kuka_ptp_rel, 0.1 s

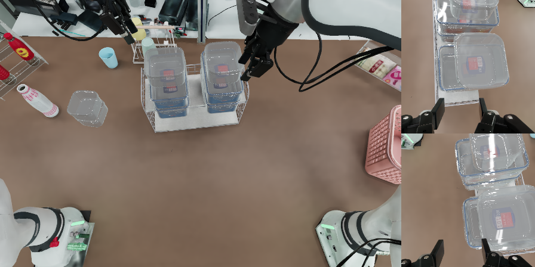R joints 65 -6 -25 -103 15 106 -54, 397 -110 447, -6 33 -94, 100 3 -5, 57. L joints -62 11 45 -84 -31 88 68, 509 209 459, -18 -37 -91, -98 -5 21, 52. Camera 1 4 909, 40 1 -91, 1 -100 0

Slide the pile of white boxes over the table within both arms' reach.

R: PTP_REL {A1 0.40, A2 -1.97, A3 1.75, A4 -4.32, A5 -1.38, A6 3.68, A7 2.78}
R: GRIP(56.3)
L: PTP_REL {A1 1.76, A2 0.12, A3 0.84, A4 -1.11, A5 -0.09, A6 -0.92, A7 3.36}
L: GRIP(51.1)
